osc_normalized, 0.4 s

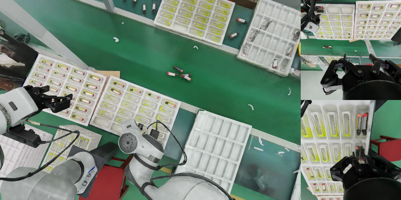R 271 120 41, 0 -2 -100, -100 1 0, 30. L 350 417 398, 48 -1 -88, -1 100 -2, 88. Camera 367 76 930, 13 6 -99, 36 -93 -1

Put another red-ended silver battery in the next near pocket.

[0.246, -0.034, 0.316, 0.010, -0.012, 0.025, 0.32, 0.000, 0.000, 0.000, 0.000, 0.000, 0.000, -1.00]
